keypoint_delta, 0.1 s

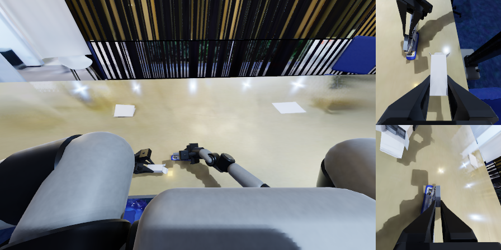R -32 613 370, -77 55 32, -7 -57 82, 10. L -175 587 274, 71 71 -1, -1 0 -100, 31. Base. Camera 672, 0 72 69, 100 0 0

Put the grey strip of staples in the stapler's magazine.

R501503499501501499502509490 L500500500501500511500500489
